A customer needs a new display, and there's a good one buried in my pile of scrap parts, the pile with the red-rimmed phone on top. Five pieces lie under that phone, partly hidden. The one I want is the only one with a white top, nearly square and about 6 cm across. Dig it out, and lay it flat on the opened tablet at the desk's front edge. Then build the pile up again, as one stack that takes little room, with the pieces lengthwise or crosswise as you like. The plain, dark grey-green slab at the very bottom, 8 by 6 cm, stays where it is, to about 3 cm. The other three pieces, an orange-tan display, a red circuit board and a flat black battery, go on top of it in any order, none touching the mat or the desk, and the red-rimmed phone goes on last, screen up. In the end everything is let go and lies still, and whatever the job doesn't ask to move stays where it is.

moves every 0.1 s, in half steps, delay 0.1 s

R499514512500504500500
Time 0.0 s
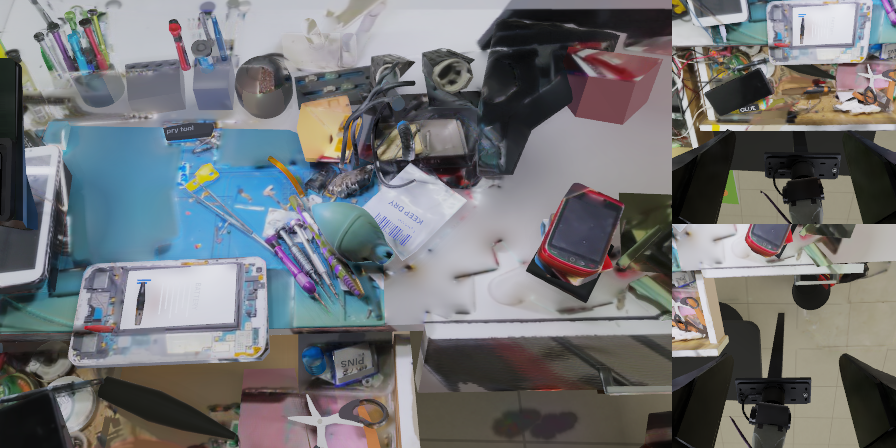C557 R568602319501589545600501497087 L434601318500588547600499501087

R497530526500506500500
R495550544500512500500
R491556559502516500500
R495546558506516499500
R496548566506518499500
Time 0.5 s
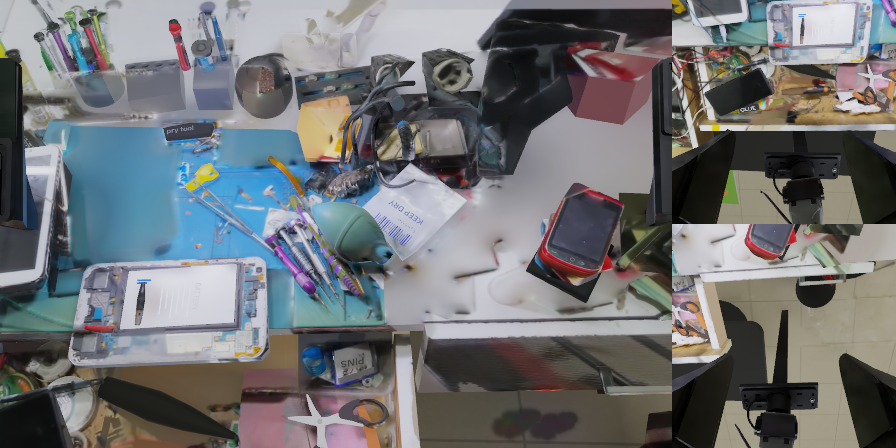C557 R566611323501591542600502494087 L434601318500588547600499501087

R498552568506520497500
R496556570506520497500
R497562572506522497500
R497562572506524497500
R497560572506524497500
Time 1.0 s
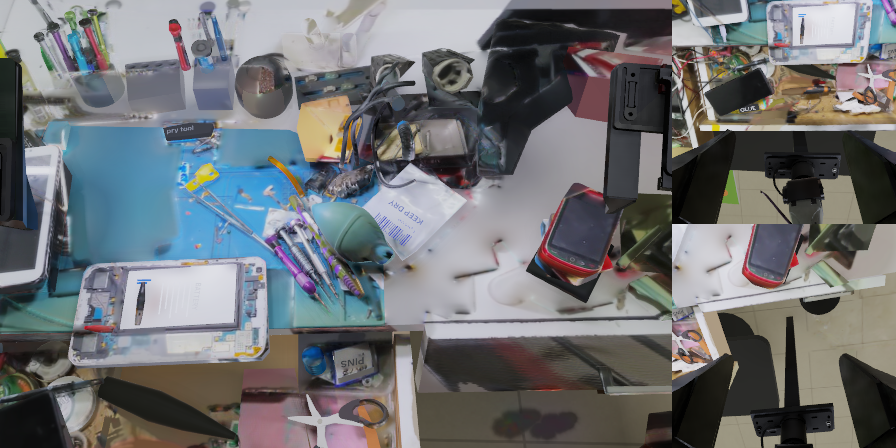C557 R565623333506591541599501484087 L434601318500588547600499501087

R498564570506524499500
R498568568506526499500
R499564562506526497500
R497566560506526497500
R497562556506524497500
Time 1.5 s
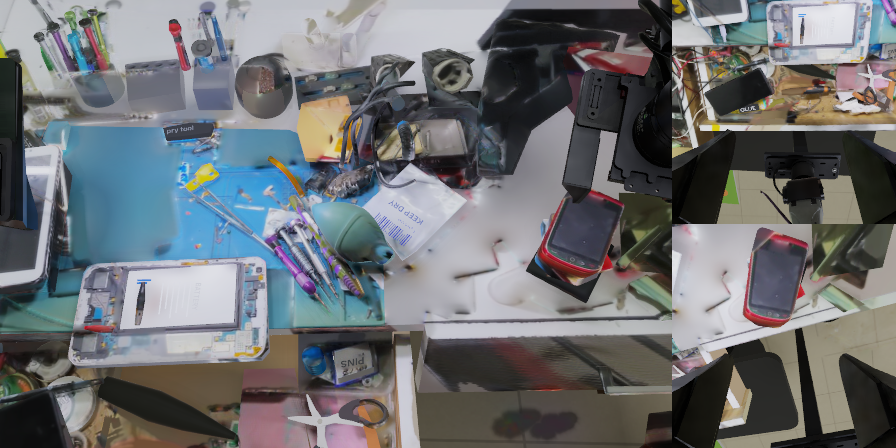C557 R564637344511591539596501471087 L434601318500588547600499501087

R498556548506522497500
R499548540506520497500
R500540534504518497500
R501534528504516497500
R501530524502514496500
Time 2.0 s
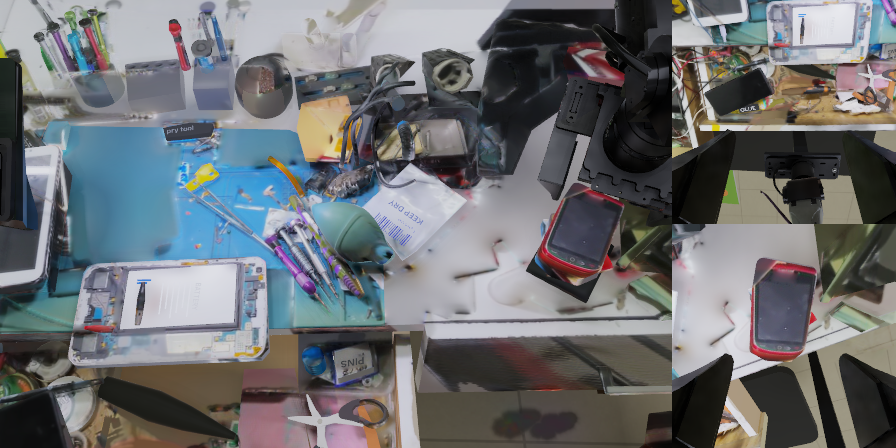C557 R564647351516591539592501461087 L434601318500588547600499501087

R500524516502510498500
R498522514502510498500
R499522512500508498500
R499526512498508496500
R499528510498508496500
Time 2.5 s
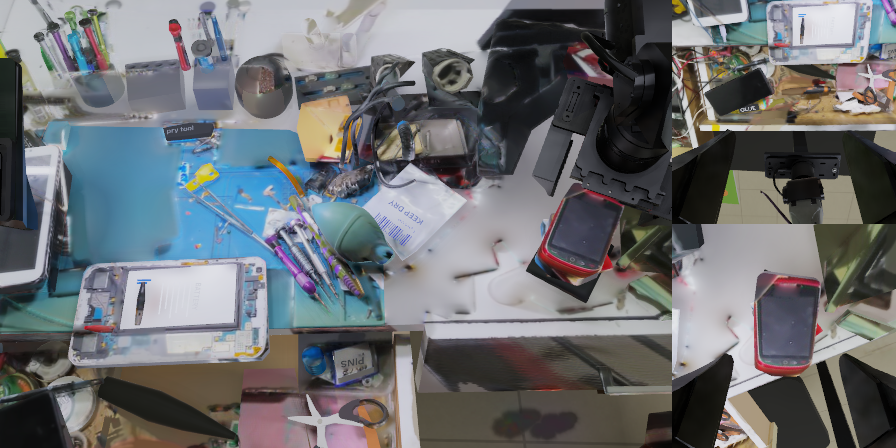C557 R564650353518590539590501456087 L434601318500588547600499501087

R499524510498508496500
R499516506500506498500
R502512504
R500510504
R500510502
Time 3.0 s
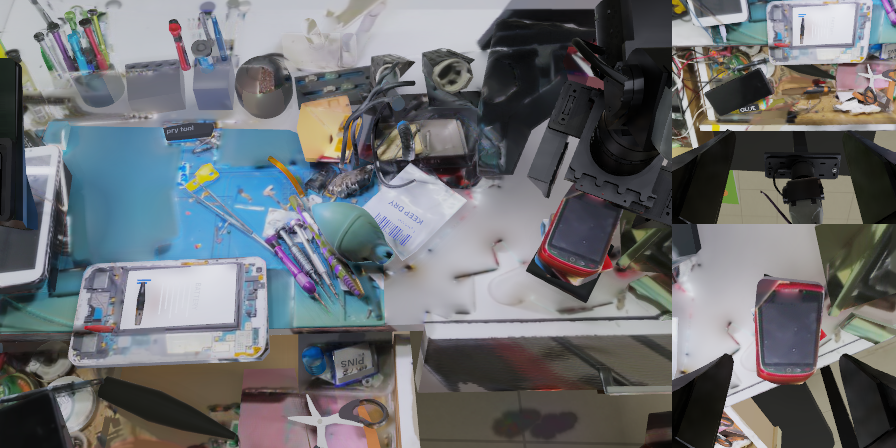C557 R564652354519590539589501454087 L434601318500588547600499501087

R500510502
R500510500
R500508500
R500504500
hold
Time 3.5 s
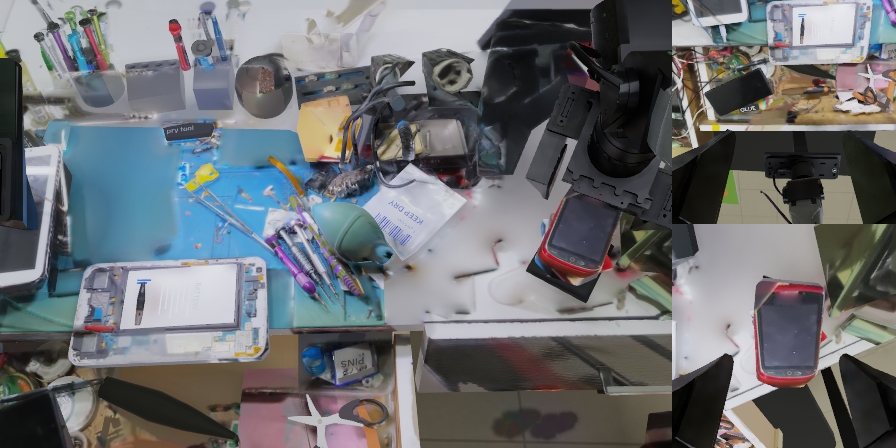C557 R564653354520590538588500453087 L434601318500588547600499501087

hold
hold
R500514500
R500530500500502500500
R502528500
R502528502
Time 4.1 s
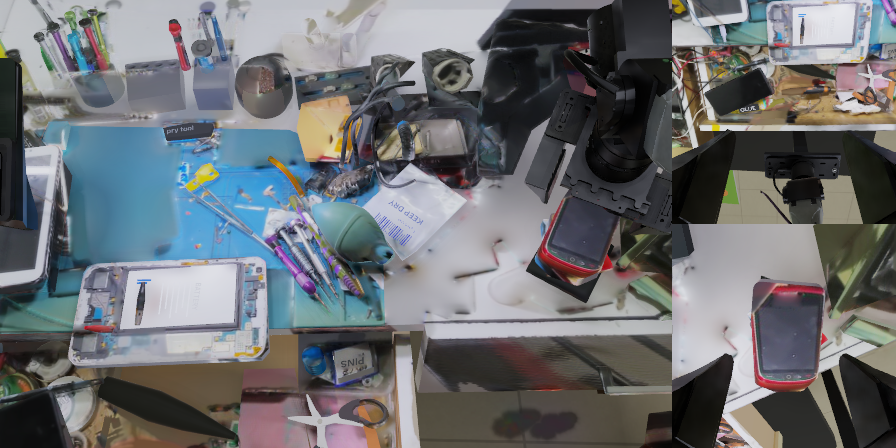C557 R564656354521590538588500453087 L434601318500588547600499501087

R501522506
R502522504
R502522504
R502516504
R503514506
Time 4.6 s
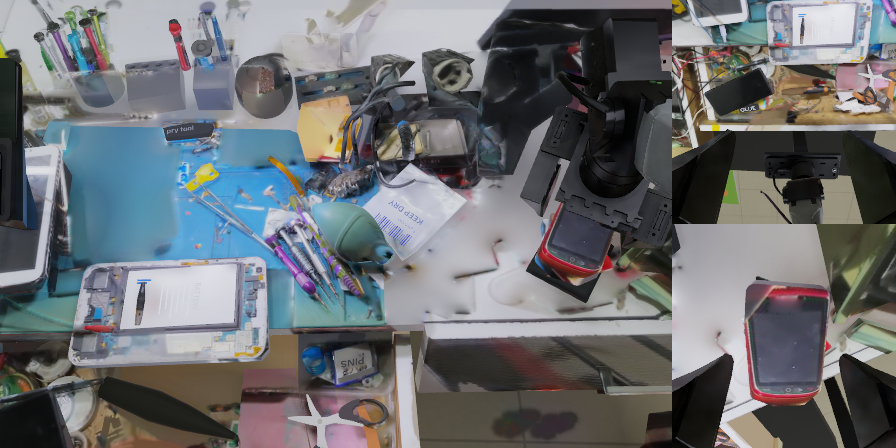C557 R564661354521590537588500452087 L434601318500588547600499501087

R503514504
R504518502
R504516500500502500500
R504510502
R504504502
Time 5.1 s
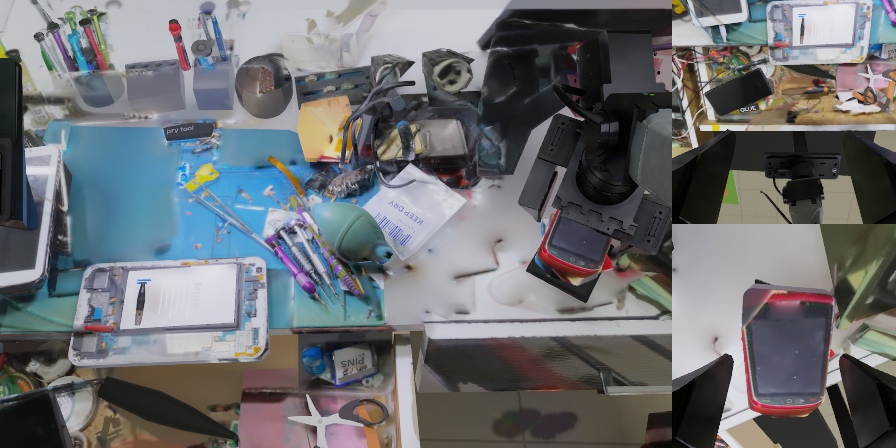C557 R564664354521590538588500452087 L434601318500588547600499501087

hold
hold
hold
hold
R502500500500502500462
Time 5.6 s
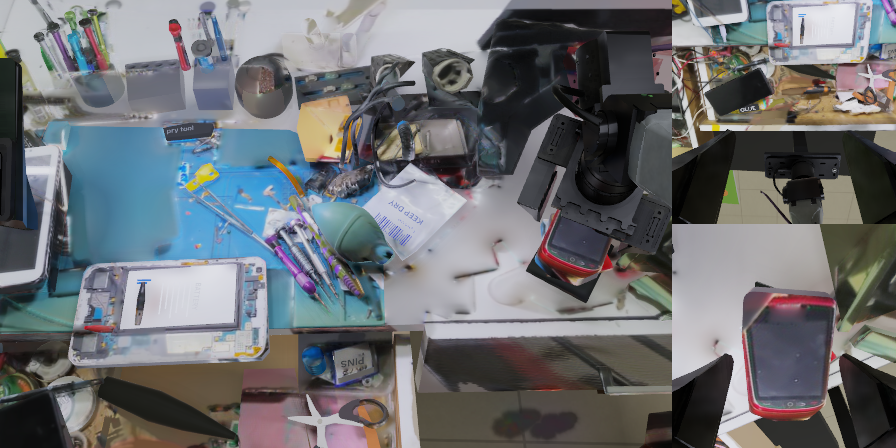C557 R564665354521590538588500452087 L434601318500588547600499501087

R502500500500500500462
R502500500500500500477
R502500500500500500484
R502500500500500500484
R500500500500500500484
R500478500
R500458500
R478432497
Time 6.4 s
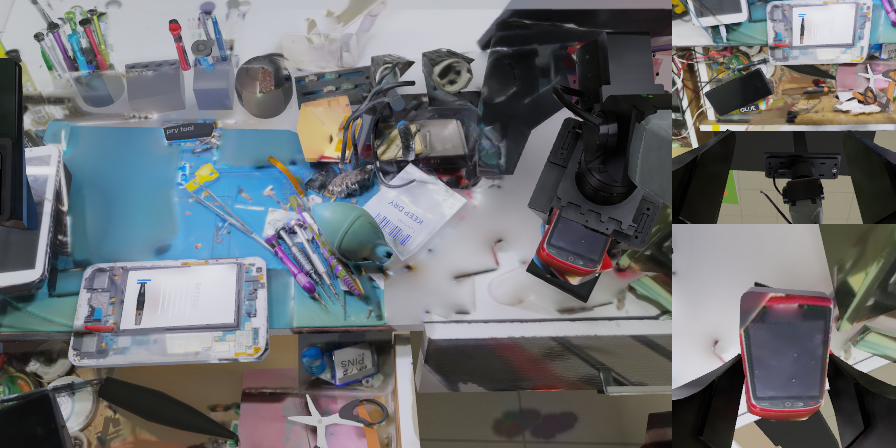C557 R564665354521590538587500451065 L434601318500588547600499501087

R458408495
R430418496
R413438489504502500490
R408454481504506500490
R416468482506508499490
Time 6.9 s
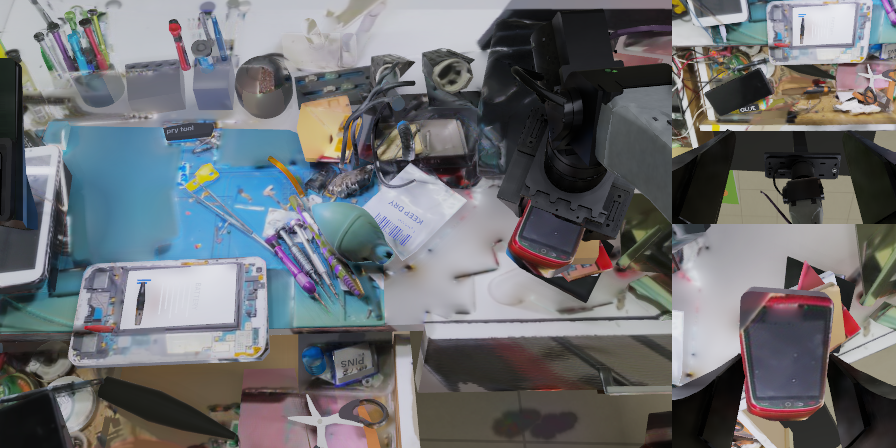C557 R553659353521591535588498453065 L434601318500588547600499501087

R423478489508510499490
R430488494510510499490
R450518494506510499490
R472542497504508498490
R488556499502508498490
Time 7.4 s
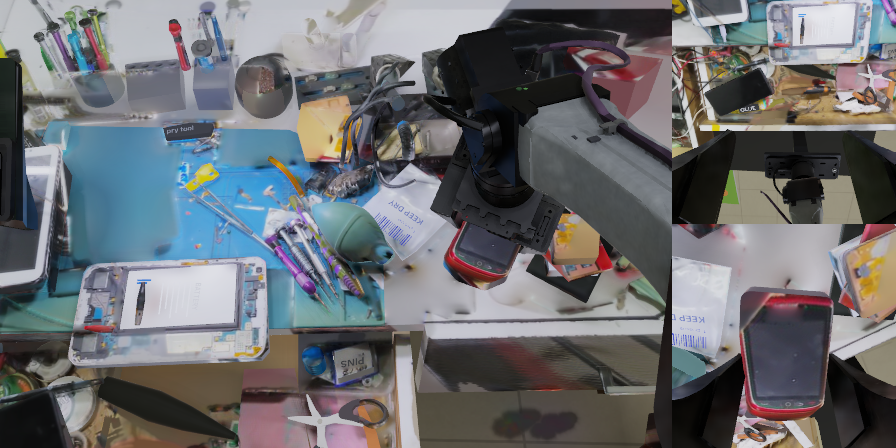C557 R538661350521591537587499452065 L434601318500588547600499501087

R496554503504506498490
R495536511508502499490
R492522517510500499490
R492516517510500499490
R494510515508500499490
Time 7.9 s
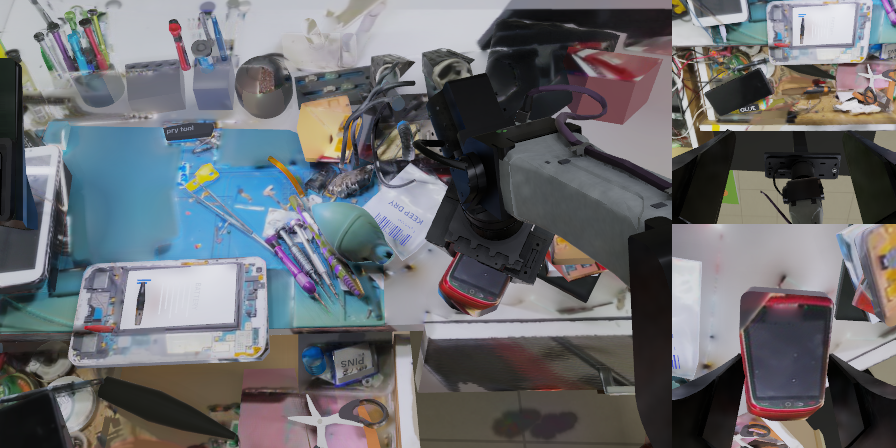C557 R538672349523591535586498449065 L434601318500588547600499501087

R495510509
R495508509
R495510507
R497512506
R497510506
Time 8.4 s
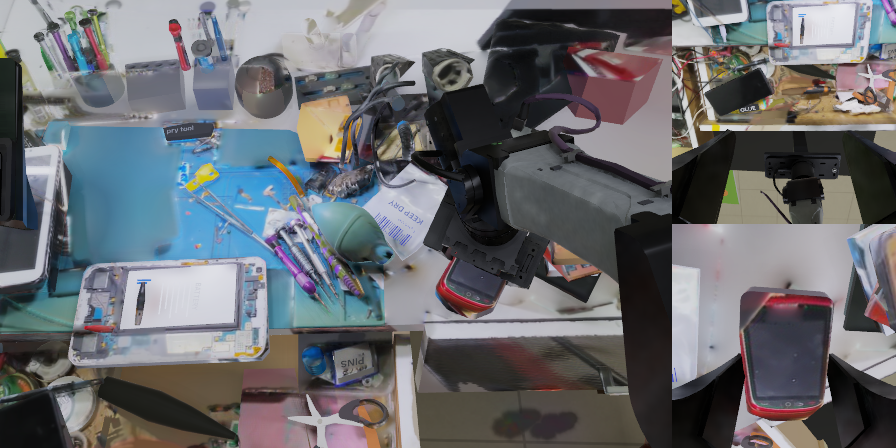C557 R538676350523591536586499449065 L434601318500588547600499501087

R497504506
R497498508
R497496508
R497496506
R498496504
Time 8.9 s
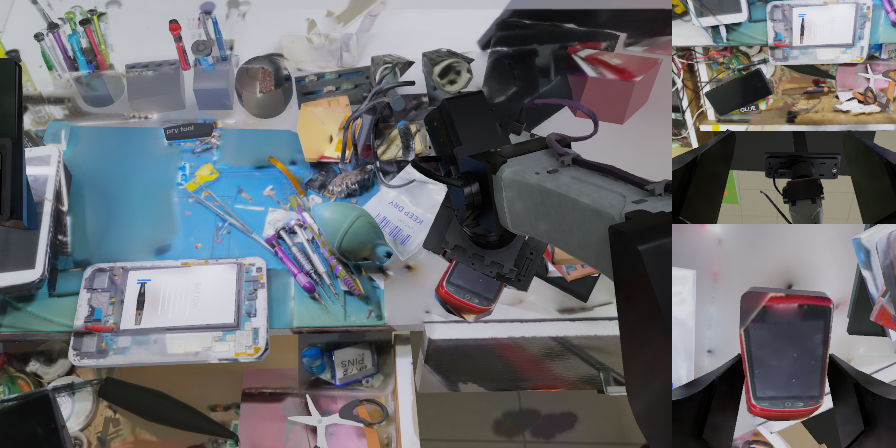C557 R538677350523590536586499449065 L434601318500588547600499501087

R498496504
R498496504
R498496504
R498496504
R498498504
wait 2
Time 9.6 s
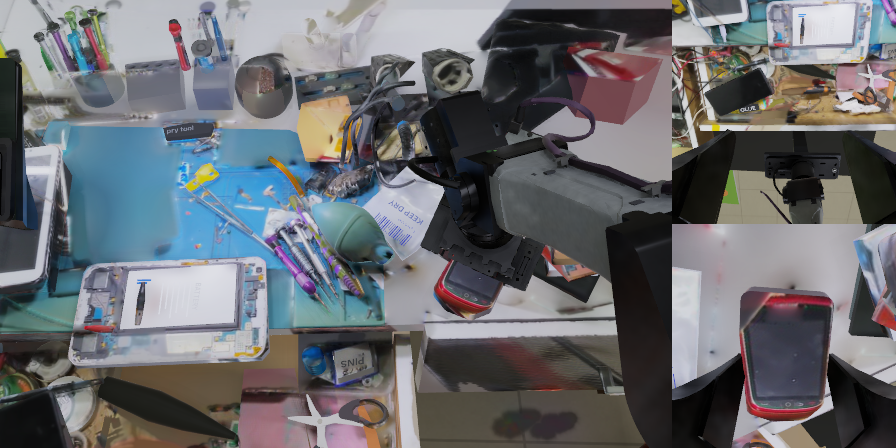C557 R538677350524590537586499449065 L434601318500588547600499501087

hold
R500498500500500502517
R500498500500500502517
R500498500500500502514
hold
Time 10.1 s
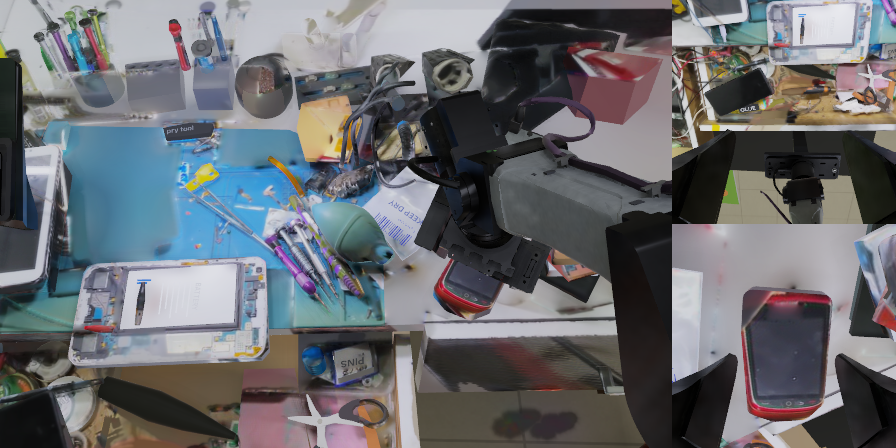C557 R538677350523590538586499449081 L434601318500588547600499501087

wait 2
R500478498
R500456498
R504418498
R506380501
R542370503
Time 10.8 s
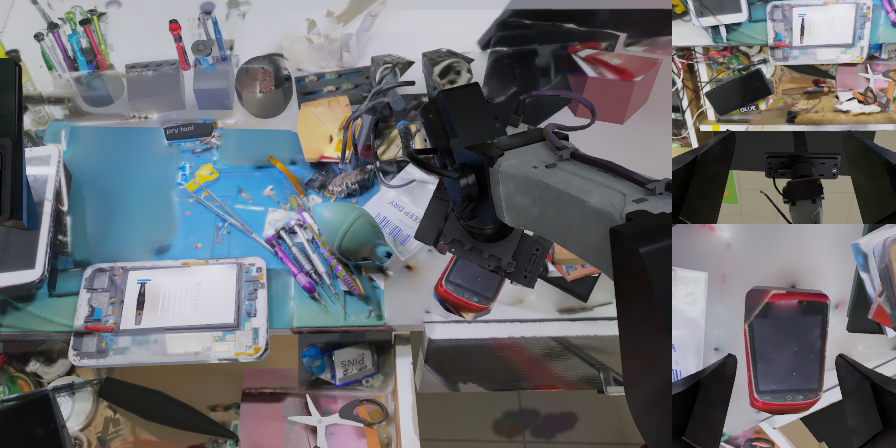C557 R537673351524590537586498449081 L434601318500588547600499501087

R577376499500496502500
R602420492494494499500
R598458486490490499500
R572480485490486501500
R536482488494484503500
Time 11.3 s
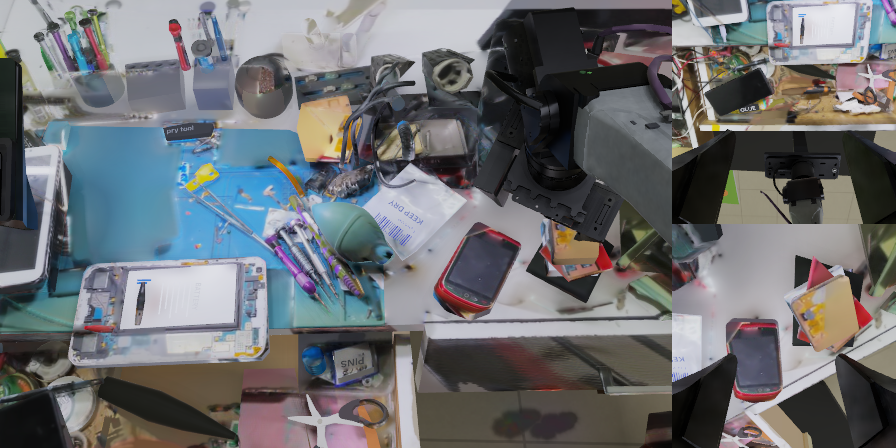C557 R553657354526589538584499446081 L434601318500588547600499501087

R525482493498484504506
R523480495500486504506
R527480497500488504500
R528480499502490504500
R520478500503490504500
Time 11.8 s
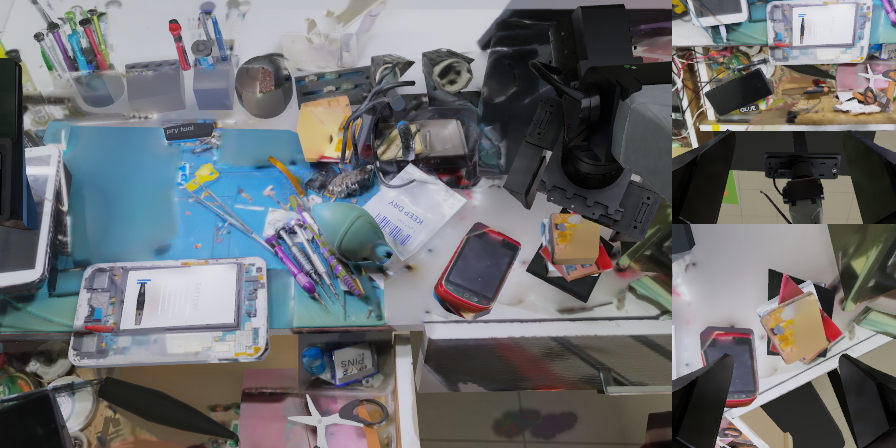C557 R561658354524590536586497449086 L434601318500588547600499501087

R510478501503492504500
R504484502505492505500
R502490504505492505500
R503494504505492505500
R504500502503494504500
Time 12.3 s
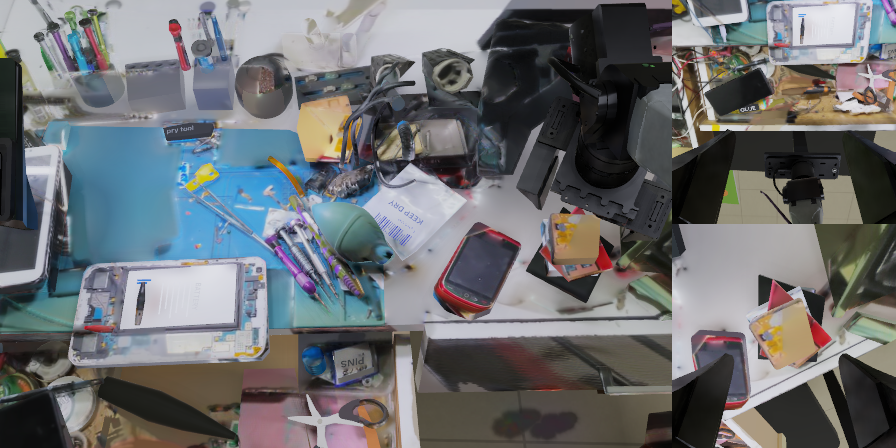C557 R563658354524590536587497450086 L434601318500588547600499501087

R502502500503494504500
R498500498502494504500
R498500498502494504500
R498496498502494502500
R498498498502494502500
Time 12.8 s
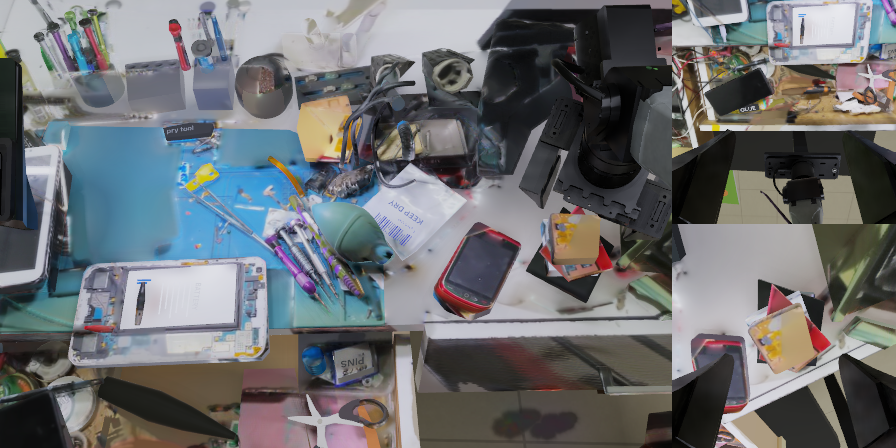C557 R564658355523590537587498450086 L434601318500588547600499501087

R498498498502494504500
R498496498502494504500
R498492500
R498490500
R498490500
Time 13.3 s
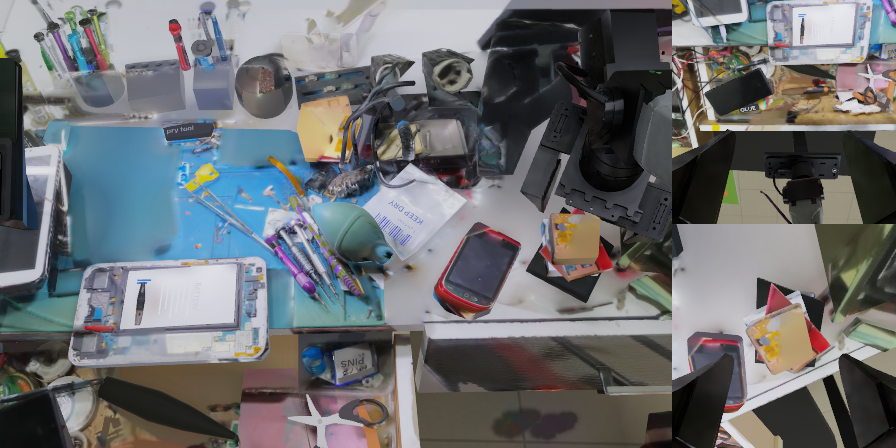C557 R564659354521591537588499452086 L434601318500588547600499501087

R500490500
R500494502
hold
hold
hold
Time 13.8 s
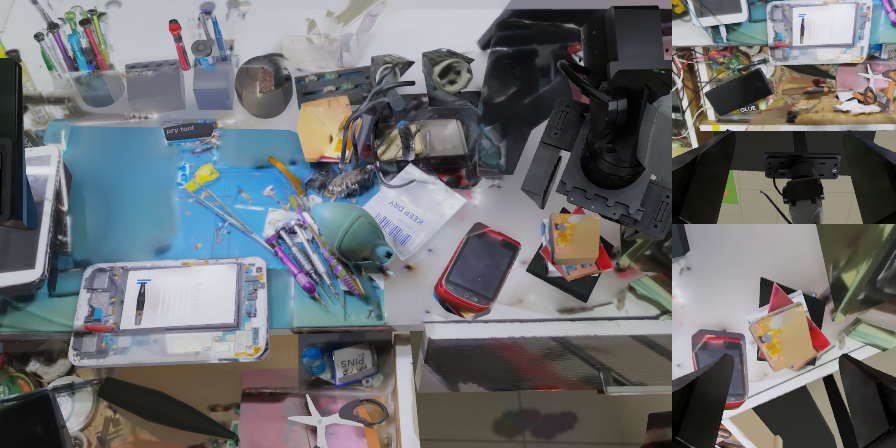C557 R564658354521590538588500453086 L434601318500588547600499501087

R500502502500494500500
R500504502500486500500
R500506504500472500500
R500508504500462500500
R497506506500454498500
R495506509502450498500
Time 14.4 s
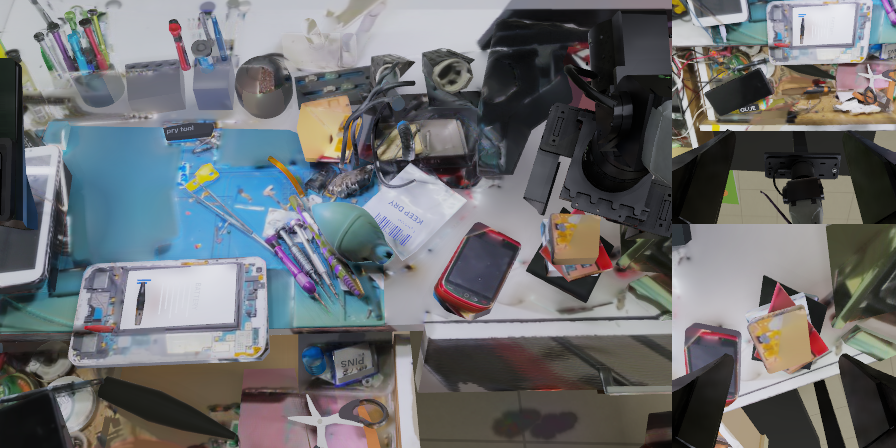C557 R564659354516591539593499464086 L434601318500588547600499501087

R495514509502462500500
R495524507502474500500
R495528505502484500500
R495530505502490500500
R495522507502494500500
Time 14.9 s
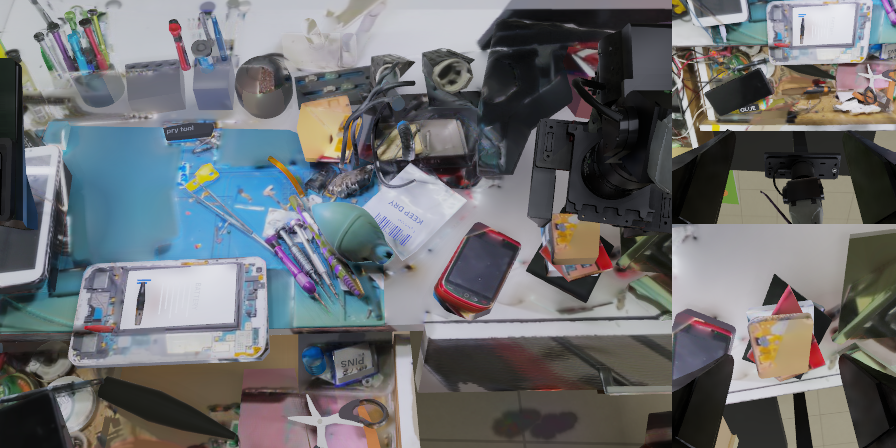C557 R564663354509590542598499481086 L434601318500588547600499501087

R497520508
R497522508
R496528503
R496534502
R496534502
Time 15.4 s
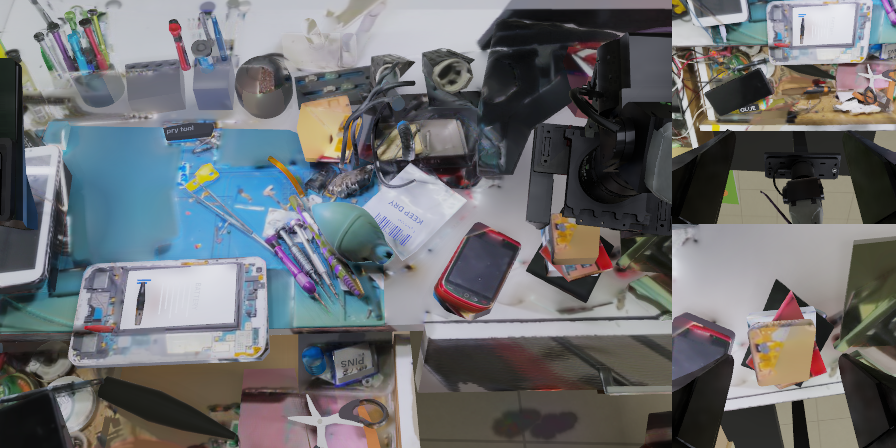C557 R564664355508589544598499483086 L434601318500588547600499501087

R496530502
R496526503
R496524502
R496524500494498501500
R496526500494498501500
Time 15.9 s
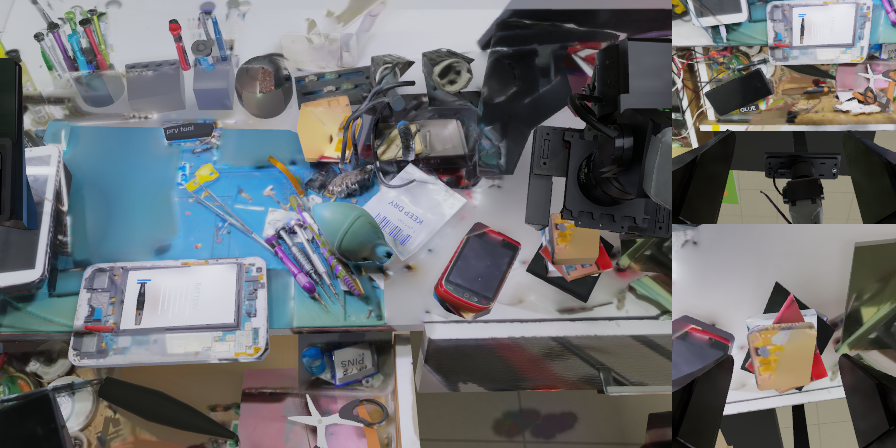C557 R563665356508589545598499483086 L434601318500588547600499501087

R496526500494498503500
R496524500494498501500
R498516500
R500506502
hold
R500496502
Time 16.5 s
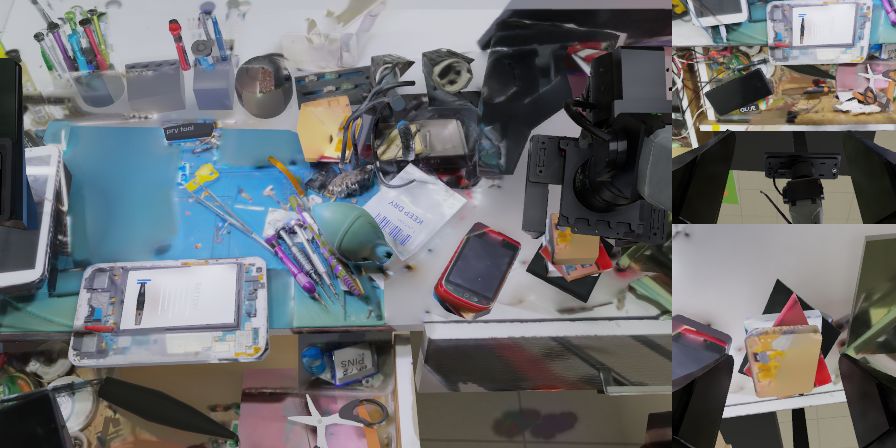C557 R563668355507590542599500484086 L434601318500588547600499501087

R500496502
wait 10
R500498502502500500460
R500498502502500500460
R500500500502500500463
R500500500502500500482
R500500500500500500483
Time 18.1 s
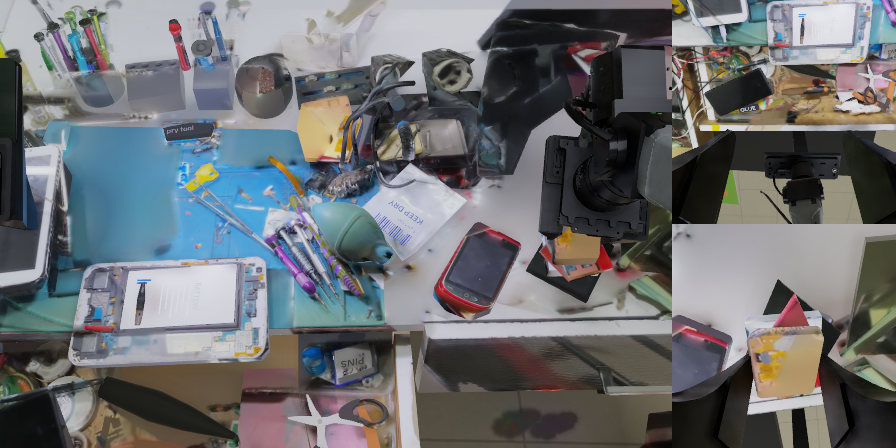C557 R563668355507590542599500484052 L434601318500588547600499501087

R500500500500500500483
R500482500
R500462500
R484436498
R471416490
R446432479
R421452468498504500490
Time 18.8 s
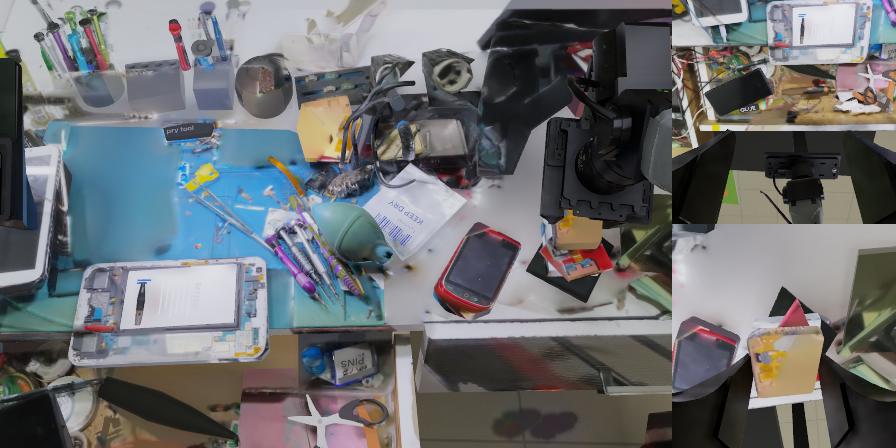C557 R562662357507590544599500485052 L434601318500588547600499501087

R416472466498506500490
R422488464496510500490
R430494465496514498490
R442498465497516496490
R454518466497514494490
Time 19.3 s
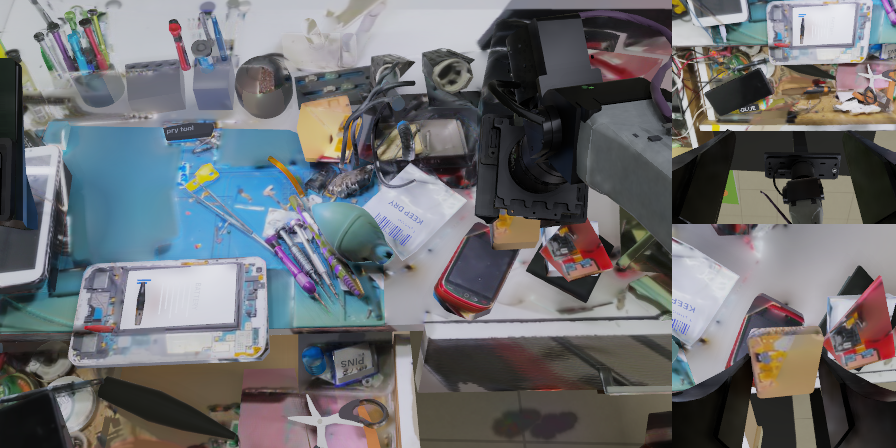C557 R543659355503590544599503488052 L434601318500588547600499501087

R469536470497514494490
R485544474497514494490
R497544488501514494490
R504542497503512494490
R508542497501510494490
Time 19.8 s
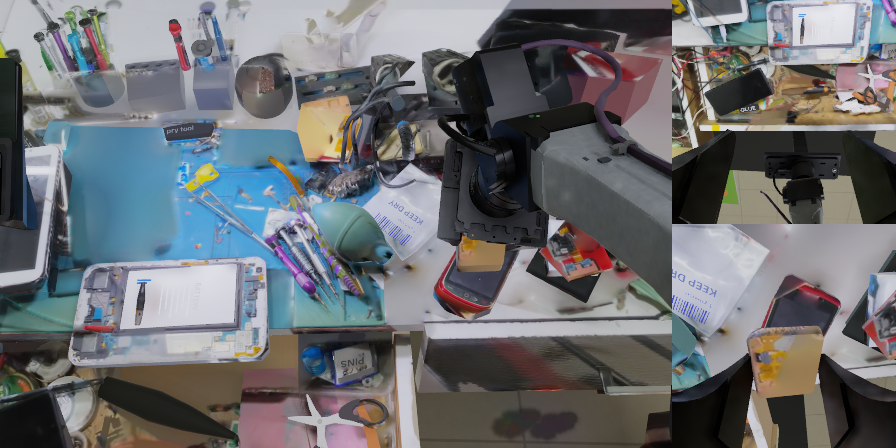C557 R535664351504590543599503485052 L434601318500588547600499501087

R509542495501508494490
R509538495499508494490
R509536493499508494490
R509534495499508494490
R511536491497506494490
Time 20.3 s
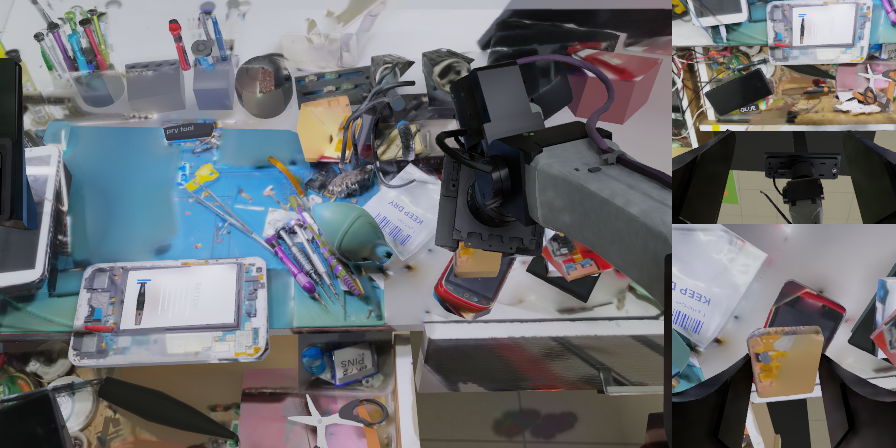C557 R535668352504590544599503484052 L434601318500588547600499501087

R511538491497506494490
R511534491497506492490
R511528489497506492490
R511522489497506494490
R511518489497506494490
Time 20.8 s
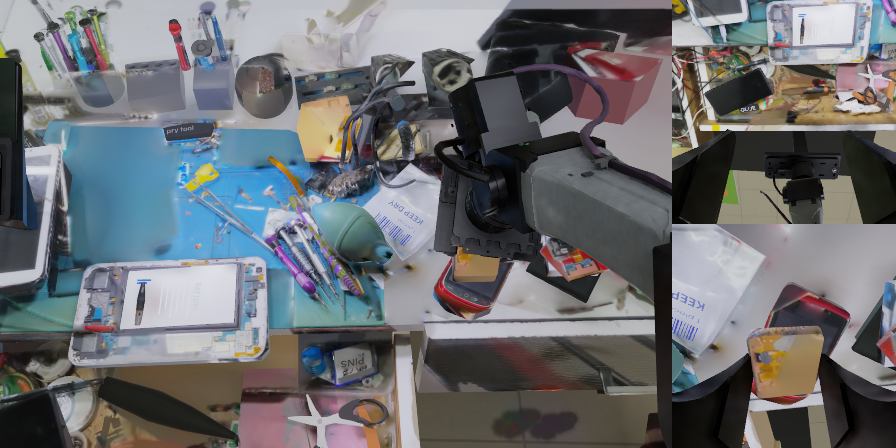C557 R535671352504590544599503484052 L434601318500588547600499501087

R511520489497506494490
R512520487495506493490
R509518489497506494490
R507512493497504496490
R503504494
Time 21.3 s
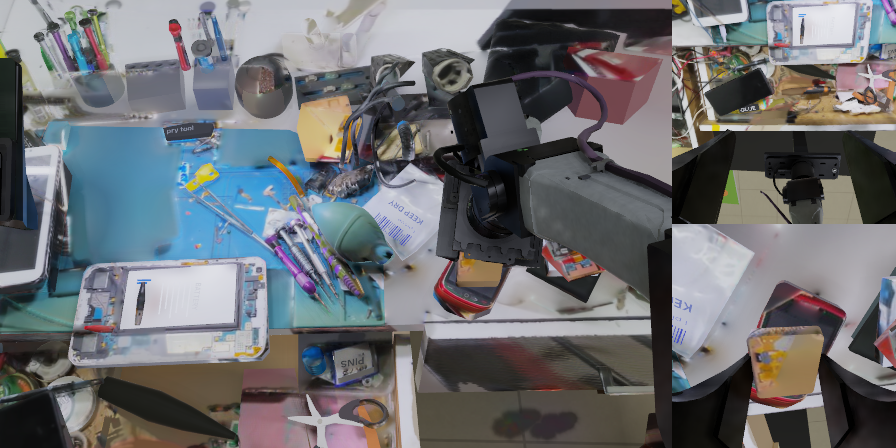C557 R537673351507590543598501482052 L434601318500588547600499501087

hold
hold
hold
hold
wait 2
R500500500500500500517
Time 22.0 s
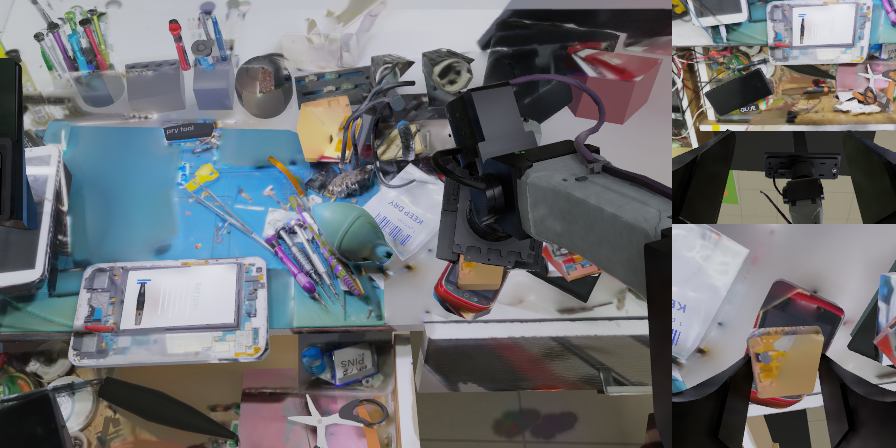C557 R537673351508590543598500482052 L434601318500588547600499501087

R500498500500500500517
R500500500500500500514
hold
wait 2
R500478500
R500458500
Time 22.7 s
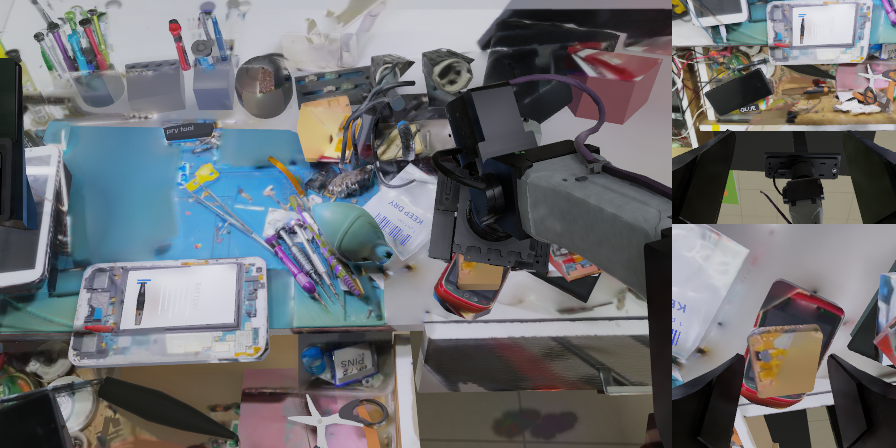C557 R537673351508590543598500482068 L434601318500588547600499501087

R512424499
R522394505504498500500
R538400503504482500505
R548418500506466503505
R565448492502454502507
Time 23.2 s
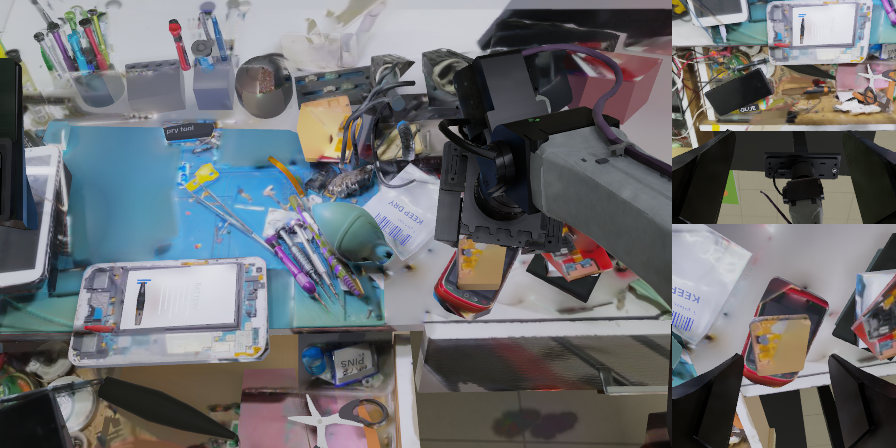C557 R539663351508590542599498484071 L434601318500588547600499501087

R570468490500444504505
R568478486500438504507
R562482485502436504505
R538482484503448504500
R526480487503452506500
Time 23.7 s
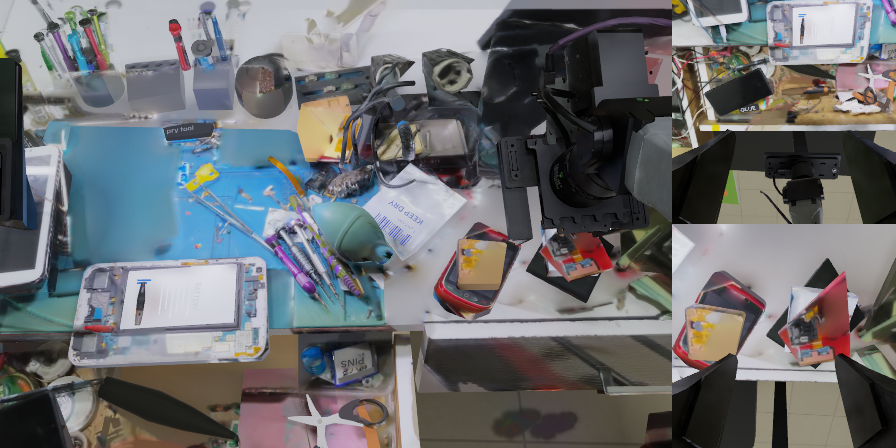C557 R556661351499591541600498508080 L434601318500588547600499501087

R522480488505456507500
R521478490505458507500
R519476494505468507500
R513476495505468507506
R508476499507468509506
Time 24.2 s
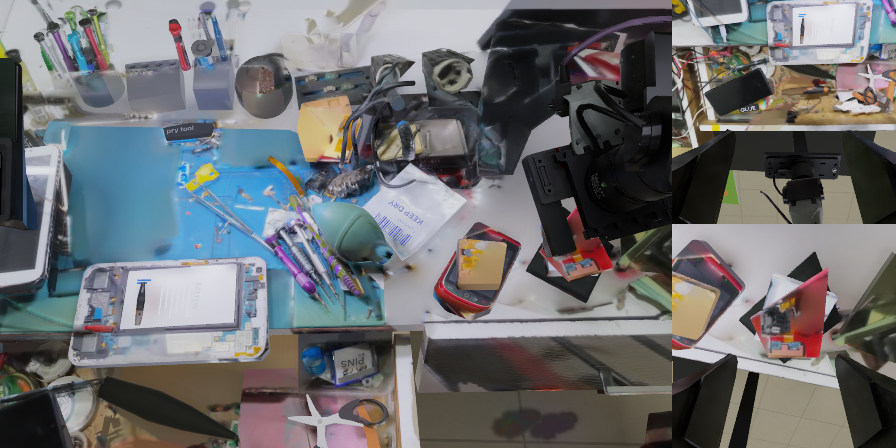C557 R562661349490592539596499527082 L434601318500588547600499501087

R506476503507472509500
R505480507509478507500
R499488508507484507500
R497494508507488507500
R499500506507490509500
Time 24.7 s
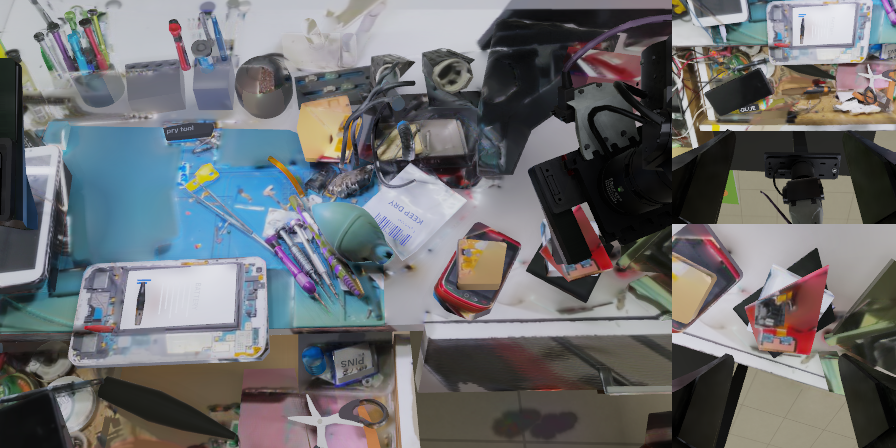C557 R563661348486592538593499537086 L434601318500588547600499501087

R499500506505492509500
R499500506505494509500
R497500506505494507500
R495500505505494507500
R495500505505494507500
R495500505505494509500
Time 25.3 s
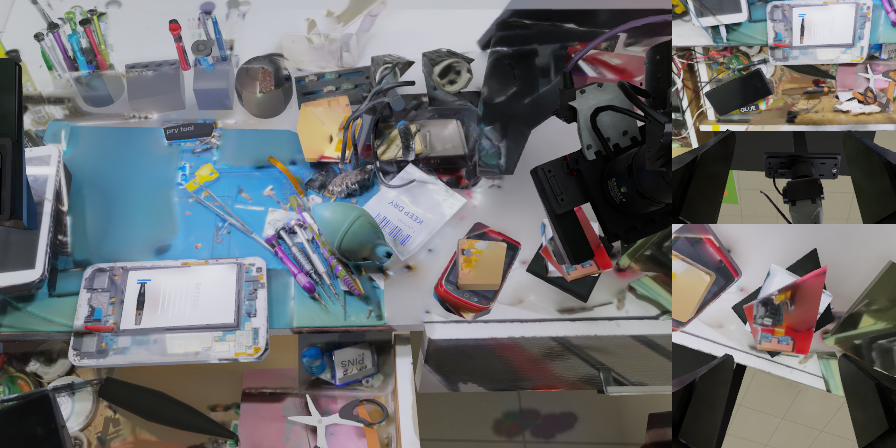C557 R564661348485591538592499538086 L434601318500588547600499501087

R497500506505494507500
R498500504503496504500
hold
hold
hold
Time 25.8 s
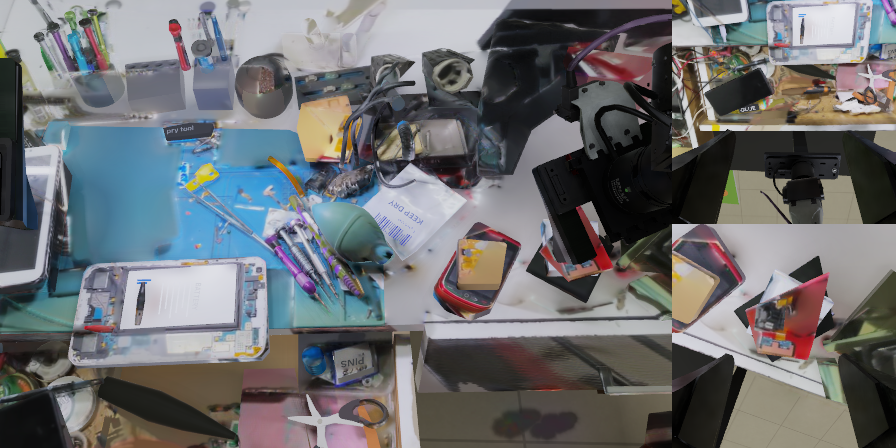C557 R563661349481590539591501540086 L434601318500588547600499501087

hold
hold
R500514498500500500495
R500528498500500500495
R500526498
R502524502500500500493
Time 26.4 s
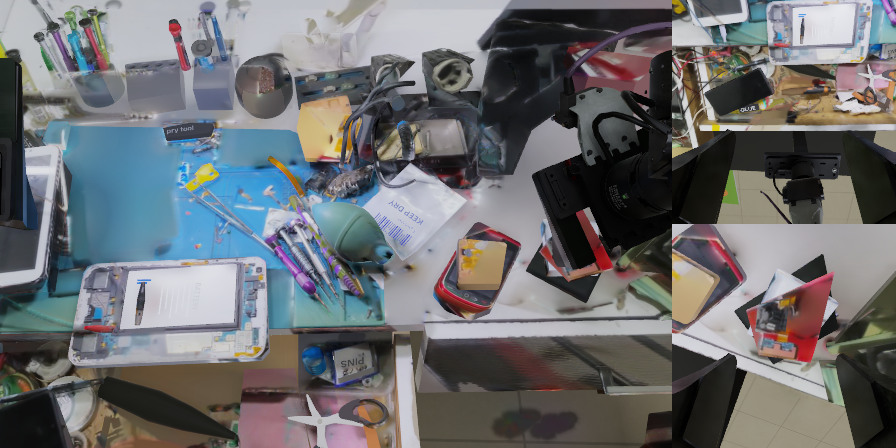C557 R563663348481590539591502541082 L434601318500588547600499501087

R503522506502500500493
R502526504500500500495
R502528502
R502520504
R502518504500500500495
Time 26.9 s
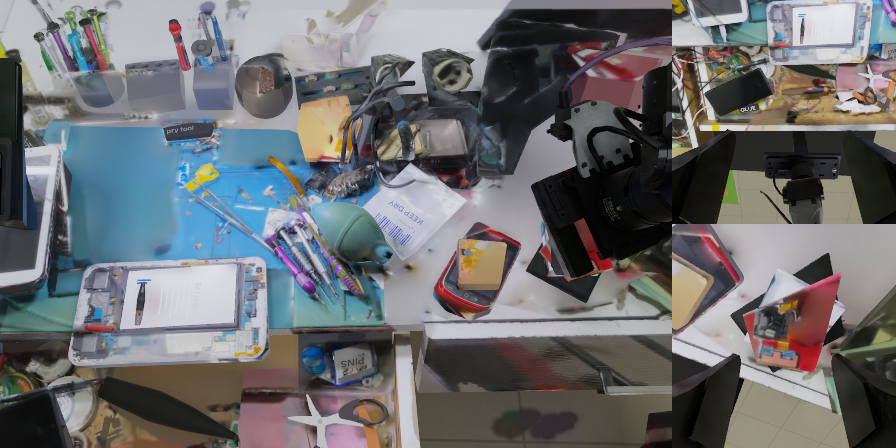C557 R563667348481590539591502541075 L434601318500588547600499501087

R504518502502500500495
R502520502
R502518500
R503512504
R503506504
